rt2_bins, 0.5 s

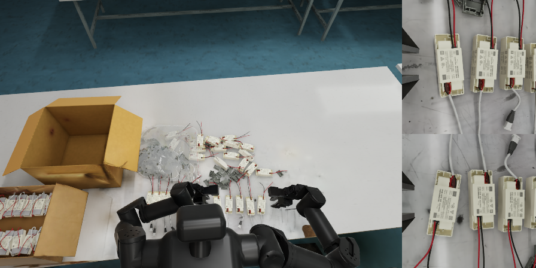R 280 -417 66, 2 35 -94, 100 -7 0, 27. L 306 -47 67, -3 -41 -91, -100 6 0, 27. Camera -106 1 1375, 55 -2 -83, -5 -100 0

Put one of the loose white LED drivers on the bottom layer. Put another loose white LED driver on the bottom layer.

0 128 129 127 128 128 128 192 127 123 126 128 128 128 194
